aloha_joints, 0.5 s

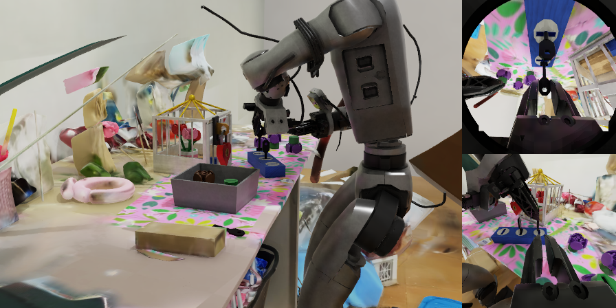R joints 9 -47 52 25 38 -69 6, 163 -167 78, 84 52 -14, 53 -85 0, 7. L joints -73 16 -76 3 86 -48 -39, 227 -115 82, 29 -45 -84, 85 52 2, 18. Camera -66 1226 368, 26 -94 -24, -96 -26 0
[-1.270, 0.271, -1.326, 0.052, 1.492, -0.842, -0.679, 0.21, 0.155, -0.828, 0.901, 0.440, 0.659, -1.204, 0.098, 0.08]

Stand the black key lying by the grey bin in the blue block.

[-1.264, 0.263, -1.332, 0.061, 1.513, -0.829, -0.660, 0.00, 0.155, -0.828, 0.901, 0.440, 0.659, -1.204, 0.098, 0.08]
